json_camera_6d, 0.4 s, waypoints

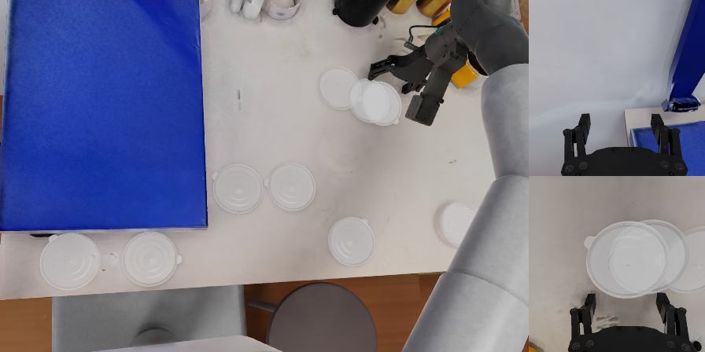R 247 -186 959, -35 19 92, -91 -28 -29, 72. L -403 -269 607, -3 -87 50, 98 8 20, 72. Camera 840, 22 -23 -95
{"right": {"position": [0.247, -0.186, 0.959], "rotation": [-0.205, 0.940, -0.272, -0.914, -0.283, -0.290], "gripper": 0.072}, "left": {"position": [-0.403, -0.269, 0.607], "rotation": [0.217, -0.490, -0.844, 0.976, 0.082, 0.203], "gripper": 0.072}}

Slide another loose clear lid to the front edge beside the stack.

{"right": {"position": [0.237, -0.164, 0.958], "rotation": [-0.209, 0.938, -0.277, -0.915, -0.287, -0.283], "gripper": 0.072}, "left": {"position": [-0.403, -0.269, 0.607], "rotation": [0.217, -0.490, -0.844, 0.976, 0.082, 0.203], "gripper": 0.072}}
